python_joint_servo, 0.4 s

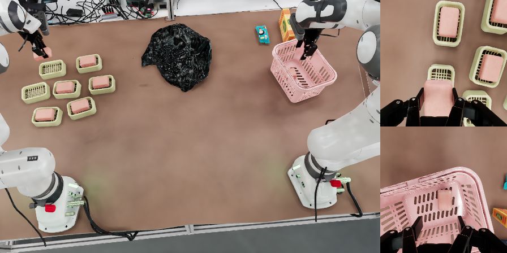R joints 0 1 -6 -132 3 130 -99, 507 -565 182, -3 3 -100, 100 3 -3, 69. L joints 4 29 4 -98 -5 128 88, 666 633 141, 2 -4 -100, -97 -23 -2, 54. Camera -288 -18 1116, 45 -2 -90, -8 -100 -2
right.servo_j([-0.004, 0.026, -0.107, -2.296, 0.049, 2.277, -1.725])
right.gripper.move(0.069)
left.servo_j([0.077, 0.509, 0.075, -1.715, -0.091, 2.241, 1.539])
left.gripper.move(0.054)

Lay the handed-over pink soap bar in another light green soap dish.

right.servo_j([-0.005, 0.021, -0.116, -2.297, 0.010, 2.305, -1.731])
right.gripper.move(0.068)
left.servo_j([0.081, 0.545, 0.076, -1.683, -0.039, 2.226, 1.561])
left.gripper.move(0.013)
